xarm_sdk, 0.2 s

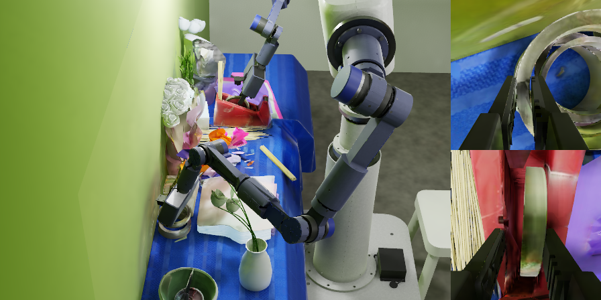R 315 -342 101, 40 0 -92, 2 -100 0, 23. L 494 245 62, 32 -10 -94, -31 -95 0, 9. Camera 221 1793 1552, 5 -78 -62, -100 -7 0
right.set_servo_cartesian([314.9, -341.8, 100.8, 179.8, -23.7, 1.1])
right.set_gripper_position(238)
left.set_servo_cartesian([493.7, 244.8, 62.0, -180.0, -19.8, -17.9])
left.set_gripper_position(96)

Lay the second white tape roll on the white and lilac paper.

right.set_servo_cartesian([315.9, -345.1, 101.6, 179.4, -23.8, 1.0])
right.set_gripper_position(231)
left.set_servo_cartesian([493.7, 244.8, 61.9, -180.0, -19.8, -18.0])
left.set_gripper_position(0)
